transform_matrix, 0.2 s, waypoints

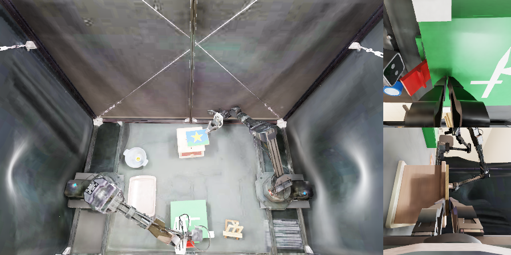R 314 -93 114, -67 74 0, 0 0 100, 6. L -215 16 70, 2 -40 -91, 100 3 0, 0. Camera -204 20 1248, 43 -2 -90, 0 -100 2
right matrix: -0.745 -0.001 -0.667 0.314 -0.667 0.003 0.745 -0.093 0.002 1.000 -0.003 0.114; gripper: 0.006
left matrix: -0.025 1.000 0.016 -0.215 0.915 0.030 -0.403 0.016 -0.404 0.005 -0.915 0.070; gripper: 0.000

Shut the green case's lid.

right gripper: 0.000
left matrix: -0.064 0.998 0.019 -0.249 0.907 0.066 -0.415 0.012 -0.416 -0.010 -0.909 0.110
